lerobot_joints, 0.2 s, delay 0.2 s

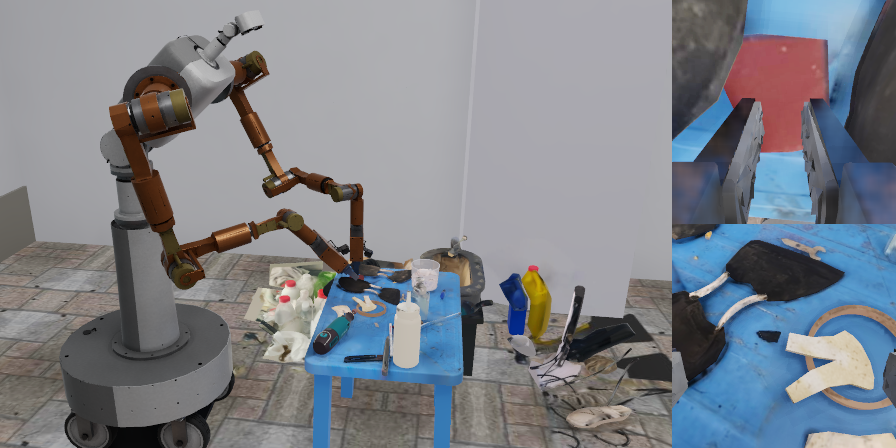R joints 150 -99 -104 -85 -13 54 9, 430 -11 110, 65 29 -70, 42 -91 1, 69. L joints 13 90 -55 -69 -16 94 -54, 436 170 30, 0 0 -100, 7 -100 0, 12. Camera 571 -1777 910, -10 93 -34, 99 10 0
{"right_j1.pos": 149.6, "right_j2.pos": -98.7, "right_j3.pos": -104.3, "right_j4.pos": -84.9, "right_j5.pos": -12.5, "right_j6.pos": 54.5, "right_j7.pos": 9.3, "right_grip.pos": 82, "left_j1.pos": 13.2, "left_j2.pos": 90.0, "left_j3.pos": -55.1, "left_j4.pos": -69.0, "left_j5.pos": -16.1, "left_j6.pos": 94.1, "left_j7.pos": -54.3, "left_grip.pos": 14}

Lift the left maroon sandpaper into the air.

{"right_j1.pos": 149.6, "right_j2.pos": -98.7, "right_j3.pos": -104.3, "right_j4.pos": -84.9, "right_j5.pos": -12.5, "right_j6.pos": 54.5, "right_j7.pos": 9.3, "right_grip.pos": 83, "left_j1.pos": 13.4, "left_j2.pos": 90.2, "left_j3.pos": -54.7, "left_j4.pos": -66.7, "left_j5.pos": -16.0, "left_j6.pos": 91.8, "left_j7.pos": -54.0, "left_grip.pos": 13}
